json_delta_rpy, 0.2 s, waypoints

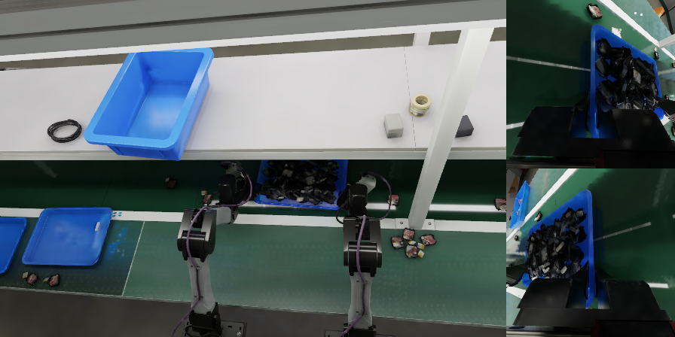R 518 -179 21, 88 18 -44, -8 -85 -52, 8. L 546 142 23, 85 -32 -42, -6 -85 52, 9. Camera -248 -185 1340, 54 22 -81, 12 -98 -18

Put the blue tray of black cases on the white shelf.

{"right": {"position": {"x": 4.1, "y": -0.7, "z": 9.2}, "rotation": {"roll": -0.3, "pitch": -2.1, "yaw": -0.5}, "grip": 0.00}, "left": {"position": {"x": 3.3, "y": 2.8, "z": 6.1}, "rotation": {"roll": 0.2, "pitch": -1.3, "yaw": 0.6}, "grip": 0.00}}
